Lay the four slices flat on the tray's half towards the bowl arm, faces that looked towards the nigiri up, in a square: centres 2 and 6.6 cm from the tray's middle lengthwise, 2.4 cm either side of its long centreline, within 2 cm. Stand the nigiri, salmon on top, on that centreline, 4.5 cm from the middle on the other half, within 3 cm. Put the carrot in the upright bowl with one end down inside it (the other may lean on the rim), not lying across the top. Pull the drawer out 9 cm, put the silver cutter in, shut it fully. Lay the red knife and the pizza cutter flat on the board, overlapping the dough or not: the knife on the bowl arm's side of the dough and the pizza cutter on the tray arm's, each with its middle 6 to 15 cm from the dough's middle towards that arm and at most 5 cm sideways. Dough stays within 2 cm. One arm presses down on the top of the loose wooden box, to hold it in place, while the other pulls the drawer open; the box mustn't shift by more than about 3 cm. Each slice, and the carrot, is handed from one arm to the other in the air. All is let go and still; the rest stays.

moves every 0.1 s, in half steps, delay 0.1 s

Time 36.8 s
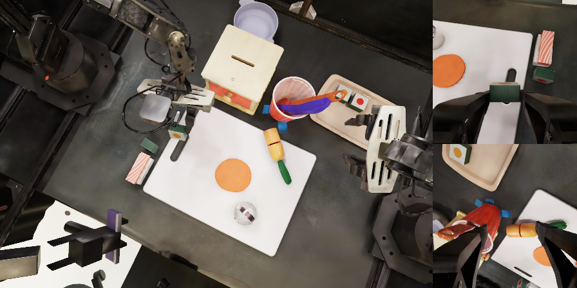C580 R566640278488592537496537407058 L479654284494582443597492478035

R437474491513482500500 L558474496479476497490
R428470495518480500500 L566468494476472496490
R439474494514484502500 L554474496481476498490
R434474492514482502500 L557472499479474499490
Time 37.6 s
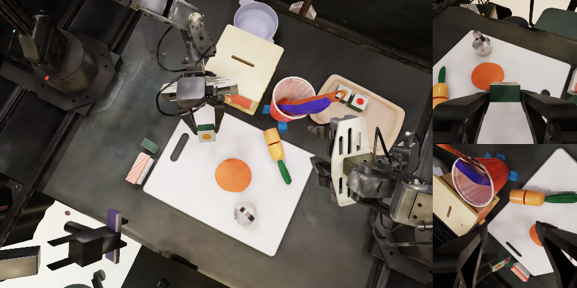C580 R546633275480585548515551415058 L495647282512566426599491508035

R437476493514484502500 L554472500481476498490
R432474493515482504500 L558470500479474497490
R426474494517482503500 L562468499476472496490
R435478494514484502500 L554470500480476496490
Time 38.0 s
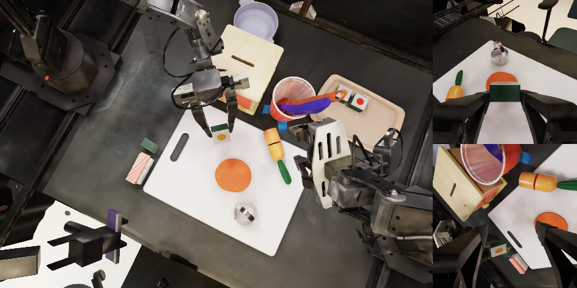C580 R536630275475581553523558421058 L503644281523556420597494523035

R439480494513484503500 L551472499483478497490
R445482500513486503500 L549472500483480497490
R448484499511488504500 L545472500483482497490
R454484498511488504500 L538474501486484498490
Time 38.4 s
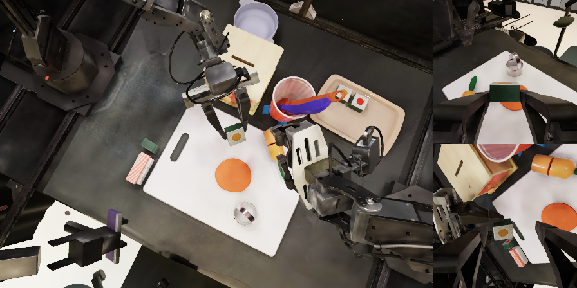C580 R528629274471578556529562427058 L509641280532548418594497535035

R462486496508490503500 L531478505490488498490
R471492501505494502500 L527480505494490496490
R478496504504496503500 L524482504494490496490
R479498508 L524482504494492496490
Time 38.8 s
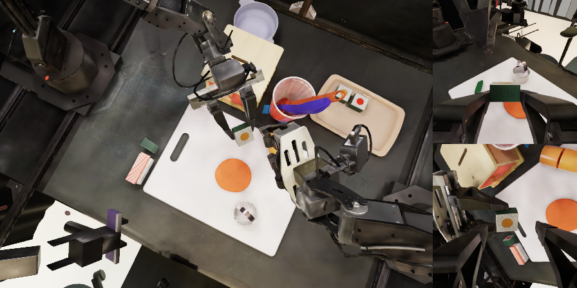C580 R524629274469576557531564430058 L513640279537544418591500541035

R480498510 L521484503494492496490
R481498511 L521482503494492496490
R484496512 L521482501494494496490
R487494511 L517484503496496495490
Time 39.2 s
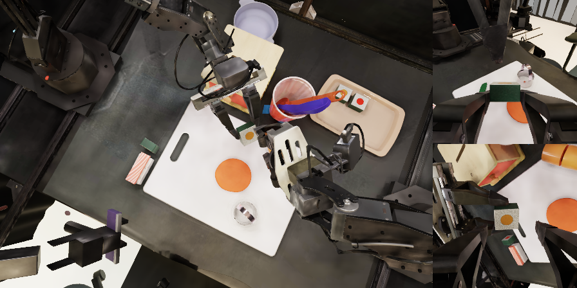C580 R522631275469576556533565431058 L515639279540541418590501544035

R490490507 L513484503
R491488504 L511484504
R491488504 L509486505
R491488504 L509486505
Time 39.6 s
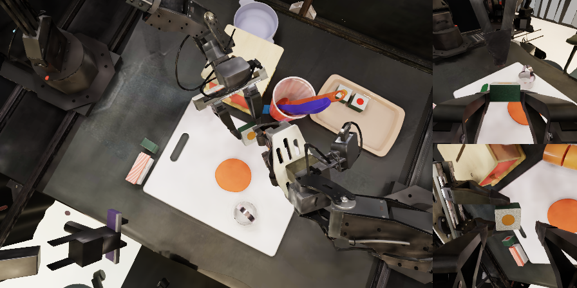C580 R521631276468576557533565431058 L516639279541540418589501545035

R491488504 L508486503
R493492504 L508488503
R496496502 L505490502
R498496501 L504492503
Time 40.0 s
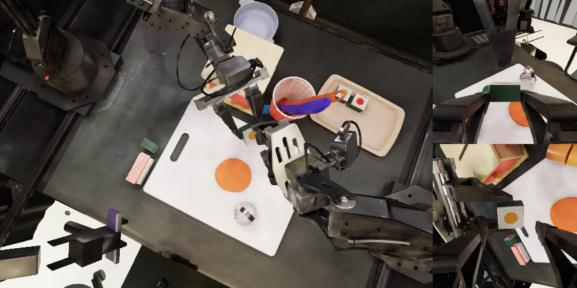C580 R520630276468575557532566432058 L517638279541540418589501545035

R498496501 L501494502
L501496502
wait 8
R495512509
R493524517
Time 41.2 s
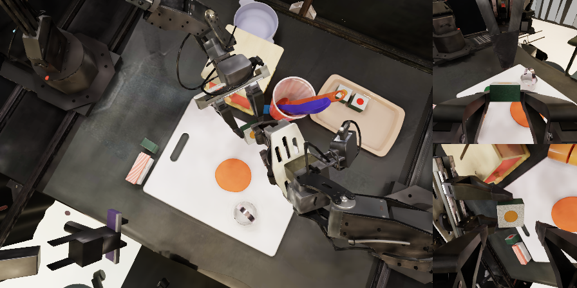C580 R520630276467575557532566432058 L517637280542539418589500546035

R492530524502498499500
R491534527
R496526515
R501516506
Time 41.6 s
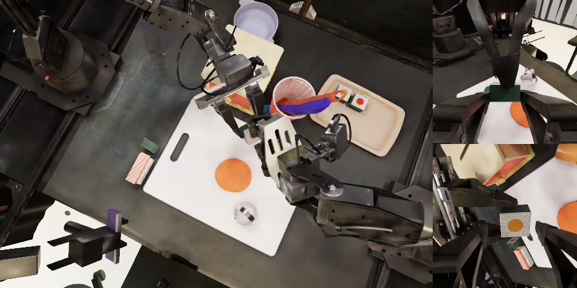C580 R518634281466574558531567432058 L517637280542539418589500546035

R504510500
R506510499
R506510499499500498460
R505510497498500496460
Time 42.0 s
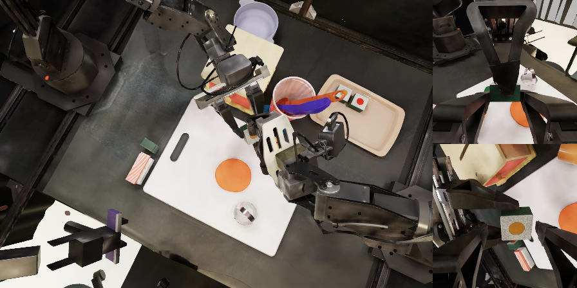C580 R518634281466574558532567433051 L517637280542539418589500546035

R504508498501500497460
R503502501502500499466 L498500496
R500500500500500500466 L498500496
R502500499499500498466 L498500496
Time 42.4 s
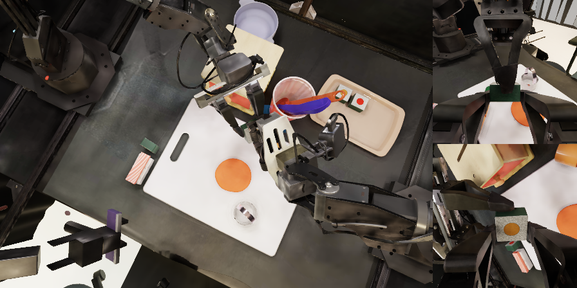C580 R518635281467575558532566432036 L517637280542539418589500546035

L498500496501500502523
L498500496501500502523
L498500496500500500519
hold
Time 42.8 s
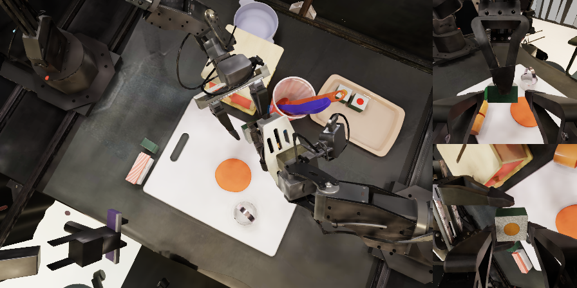C580 R519636281468575558532566432036 L517637280542539418589500546055

hold
hold
hold
L487490524
L476480547
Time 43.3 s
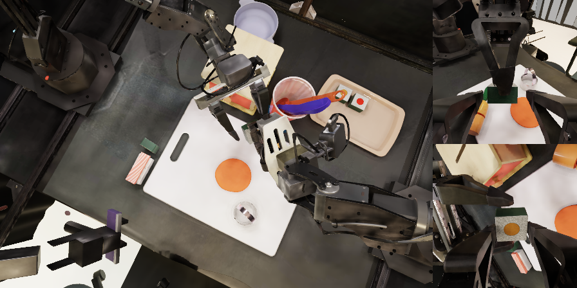C580 R519636281468575557533566432036 L517637280542539418589500546057

R512484505498498501490 L482506558509510500500
R525468510496496497490 L491536554519520502500
R544454521494494496490 L488550530523524502500
R556450528491494495490 L484550517523524502500
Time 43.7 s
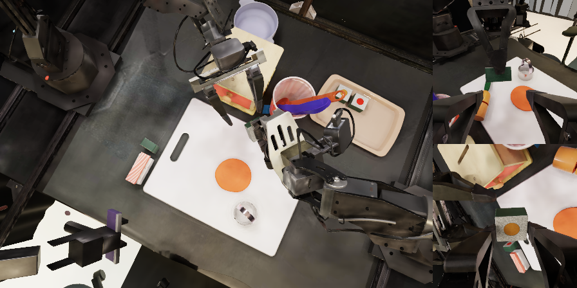C580 R521633282468577555536564432036 L513637288537545418592496539057

R555450531491496495490 L482542509521522501500
R558458536491496495490 L475536508521522501500
R556464542491494495490 L465532506521524501500
R554468542491494495490 L462528505521524501500
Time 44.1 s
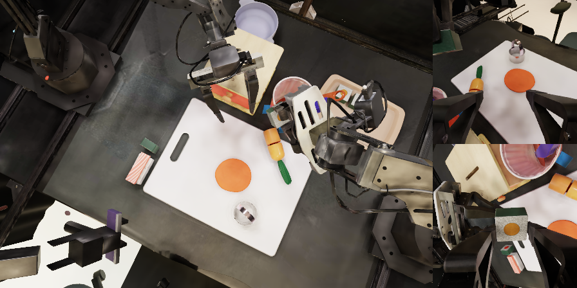C580 R531626288470581550543558431036 L509644290526555421596492526057

R554474547489496496490 L456520501521524501500
R553480550489494496490 L449512501521524498500
R553482554491496495490 L446508500520524499500
R553486559491496495490 L438508501521522501500
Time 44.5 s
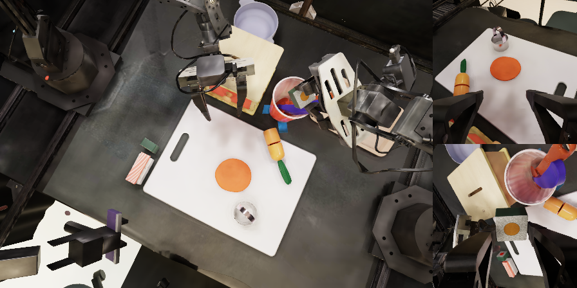C580 R541623297472586543549552430036 L502646290515565425599488510057

R551490558491494495490 L434508501520522504500
R552496561491494495490 L431506500521522503500
R536498542492498497490 L451508500514516502500
R535500543492498497490 L451510500514516502500
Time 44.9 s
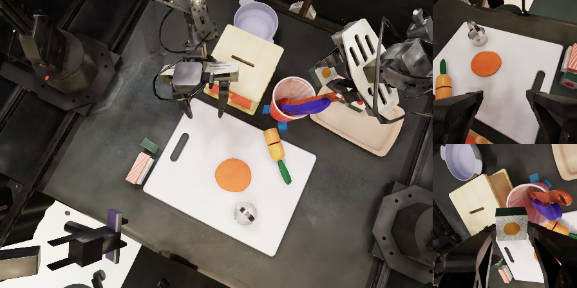C580 R551621307474589538554546430036 L492646291507573432599488496057

R535502548491494495490 L444510499515518504500
R546506562491496495490 L435510499520520504500
R536504547495498498490 L450510498514514502500
R536508542494496496490 L453514499514514502500
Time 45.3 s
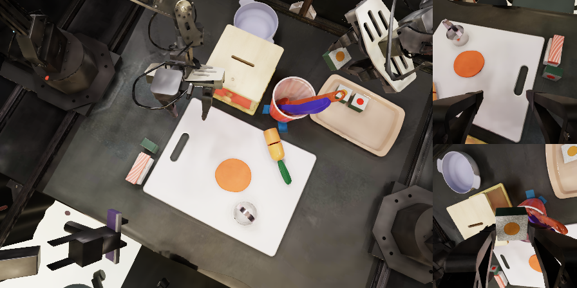C580 R559622316476592533558540429036 L483647290500579439598488484057

R538514546490492494490 L450520498517516503500
R550520556489492492490 L442520495520520504500
R538512541493498495490 L458518496515516504500
R536526527490494494490 L458522496515516504500
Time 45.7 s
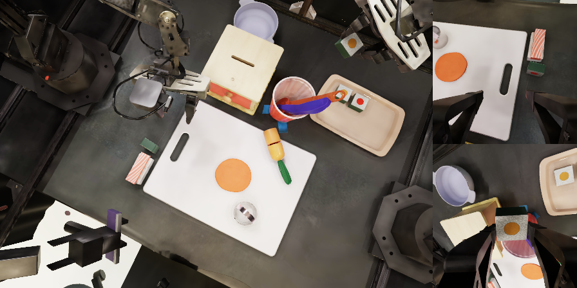C580 R566625324480594526564533430036 L475648290494585447596490473057

R537542520486488489490 L453528494517518503500
R547552524482488486490 L446530491521520503500
R539560503485490487490 L451536486521522503500
R528566480485488487490 L455542484521522503500
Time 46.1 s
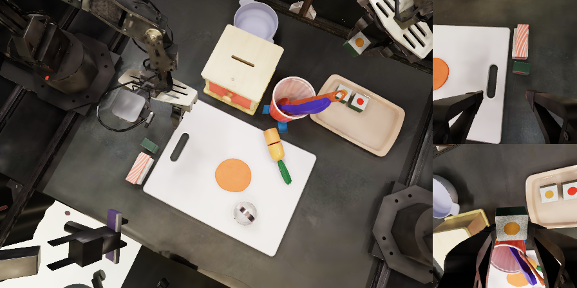C580 R574633328485597517571522433036 L468651288489590457592493462057

R519572462485486487490 L456548484521522503500
R512552470489492492490 L469538491517514503500
R504550462489494492490 L479542493513508503500
R498556450489492492490 L483550493511506504500
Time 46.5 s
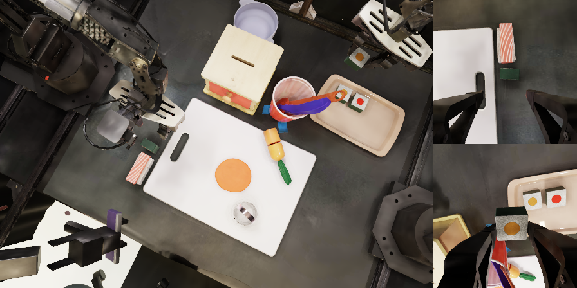C580 R578643324491599509576513436036 L462656285486594467587496451057

R494568438487490491490 L481556489509506505500
R493550454492492493490 L484544490507506505500
R491548451492492493490 L488528499505502506500
R492554444492492493490 L493518504504500505500
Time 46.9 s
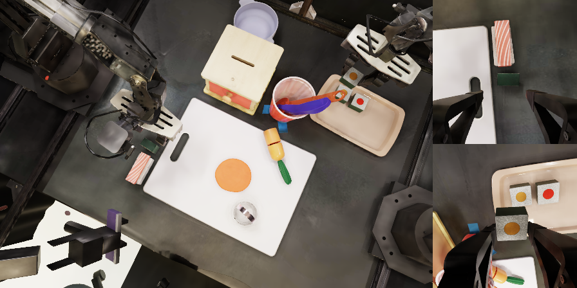C580 R577651316495600503579505439036 L460661283485595471586497448057

R489558436490492494490 L494516505
R490544452493496495490 L494516505
R494544470 L493514504503500505500
R497546479 L495510503
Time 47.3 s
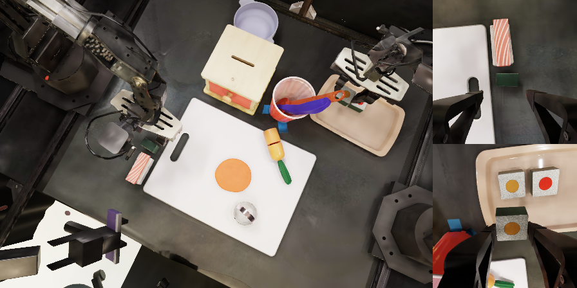C580 R576659309499600499582500443036 L460662283484595472586499448057

R497546484 L496506502
R496538487 L498504501
R496532487
R498528487
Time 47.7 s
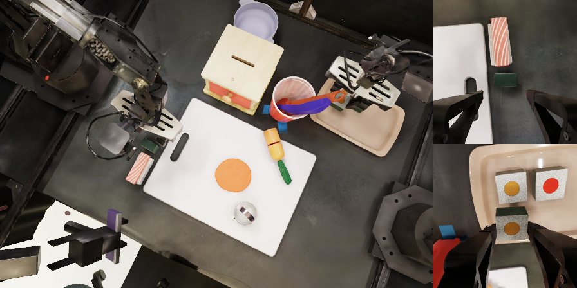C580 R576666308499600498582500443036 L460663283483595472586500448057

R497524488
R497524488
R497522490
R497522488
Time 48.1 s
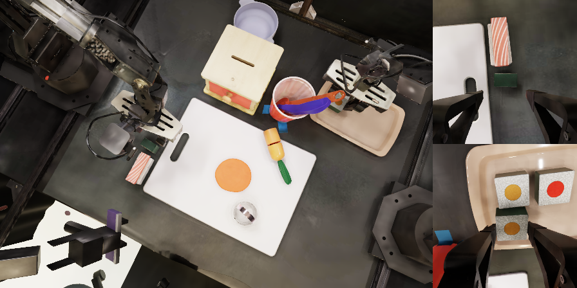C580 R576669308499600498582500443036 L460663283483595472586500448057

R498518487
R497514488
R497508488
R498508487
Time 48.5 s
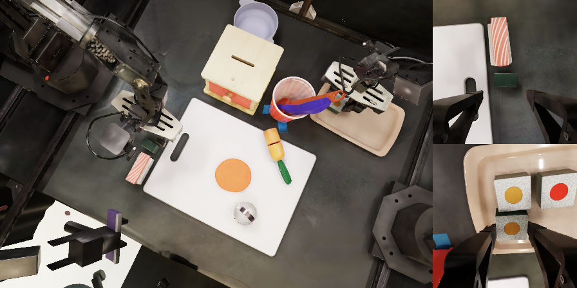C580 R576671308499600498582500443036 L460664283483595472586500448057

R498506487
R497506488
R496504493
R497502495
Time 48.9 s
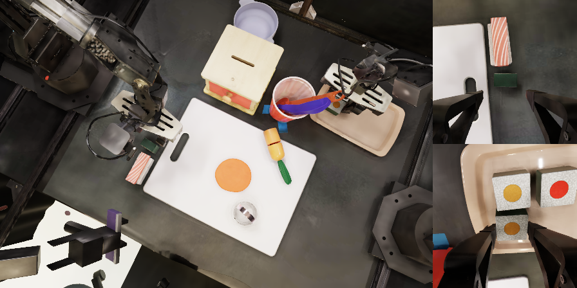C580 R576672307499600498582499443036 L459664283483595472586500448057

hold
hold
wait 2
R500500500500500500514 L496518495
R500500500500500500509 L491538491502502499500
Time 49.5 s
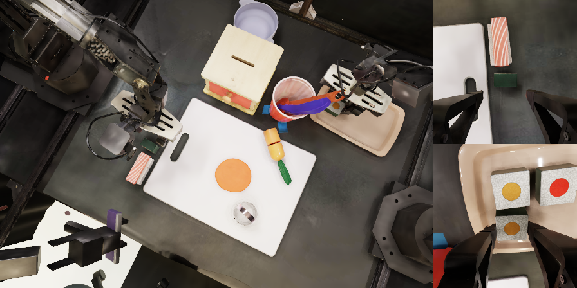C580 R576672306500600498582499443036 L459664283483595472586500448057

R500500500500500500506 L487552486
L485556483500506500500
R500480500 L490536489
R500462500 L494516496
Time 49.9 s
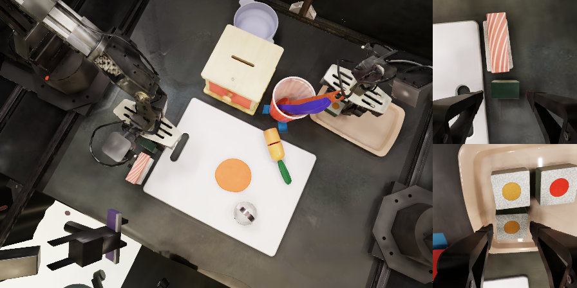C580 R576672306500600497582499443044 L458672280483595473585500447057

R497438513503500501514 L497504499500502500460
R493418530506502504514 L498502501500502500460
R492430529507502505508 L498502501500502500460
R492436542508504507500 L498502501500502500465
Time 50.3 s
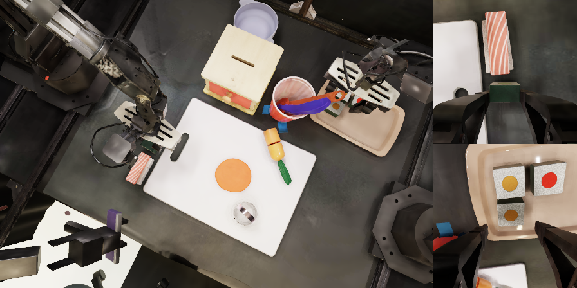C580 R575664307500600497582498443057 L458673280483595473585500447036

R491436558512508510500 L498502501500500500465
R491442560512508510500 L498502501500500500465
R489440559513508509500
R483436562514510511500
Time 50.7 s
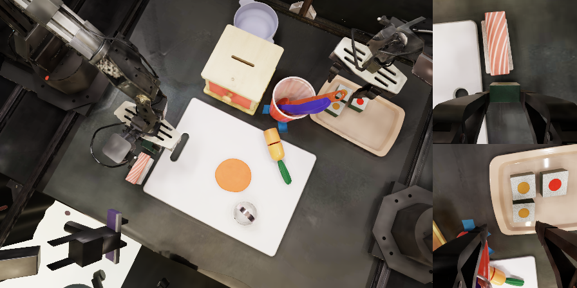C580 R573655314496600501580504440058 L458673280483595473585500447035

R484442554512510510500
R477436553512512512500 L501474506
R468426558516514514500 L505446511
R452418548522518518500 L530420512493490499490
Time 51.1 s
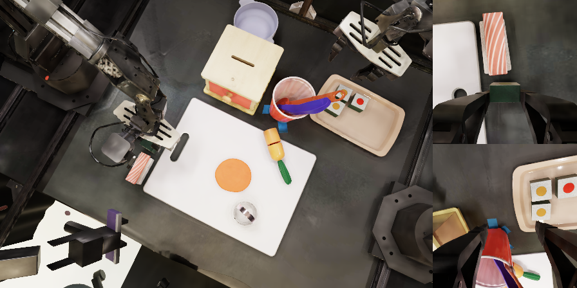C580 R570645322490599509575513436058 L457671281481595473584501446035

R443418533523518520500 L559408511483478497490
R431426505523516520500 L572426507477470498490
R428430484523514520500 L572446501472468498490
R442446482520508514500 L558464496479476497490
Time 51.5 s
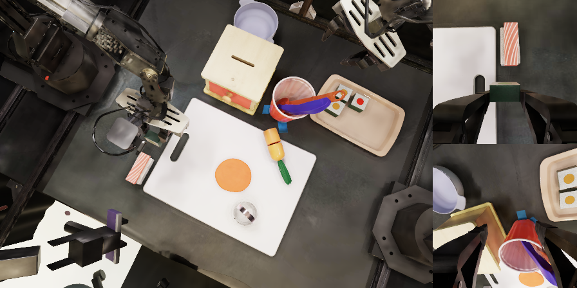C580 R560634326481596521564528429058 L464660282484591463590498456035

R450462467517506512500 L557468494479476497490
R449472456517508512500 L560470495477474498490
R455476458513506509500 L556474497479476499490
R454482451513504509500 L559472498478476500490
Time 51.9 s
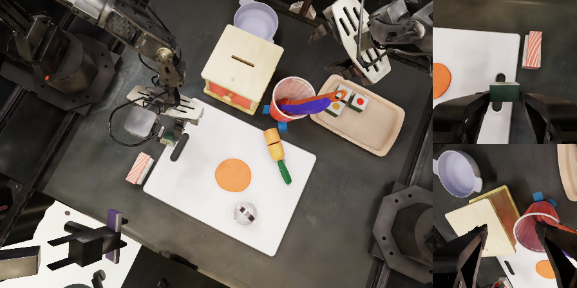C580 R551629319476592531557539428058 L472655282490586450595493470035

R458486447512506507500 L563470496477474498490
R464486453512504507500 L556472497479476499490
R458490447510502506500 L559472498479474497490
R457490445511504508500 L563470496477474498490
